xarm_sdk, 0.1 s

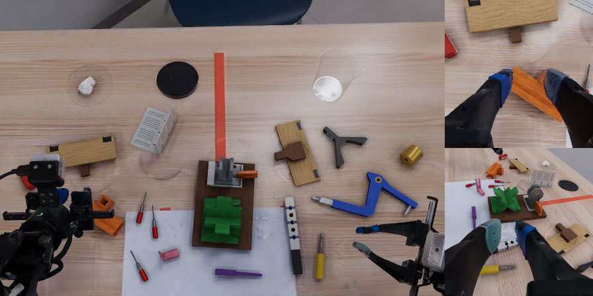R 216 -195 161, 36 91 -20, 93 -34 10, 14. L 317 239 73, 61 -5 -79, -2 -100 5, 30. Camera 125 2 814, 33 -1 -94, -3 -100 0
right.set_servo_cartesian([216.2, -194.6, 160.6, 153.8, -77.1, 95.5])
right.set_gripper_position(123)
left.set_servo_cartesian([317.2, 239.4, 73.1, 176.6, -37.5, 1.0])
left.set_gripper_position(271)

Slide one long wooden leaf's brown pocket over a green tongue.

right.set_servo_cartesian([217.5, -194.6, 161.2, 152.1, -76.9, 97.1])
right.set_gripper_position(117)
left.set_servo_cartesian([333.1, 240.2, 67.2, 178.3, -33.0, 6.5])
left.set_gripper_position(268)
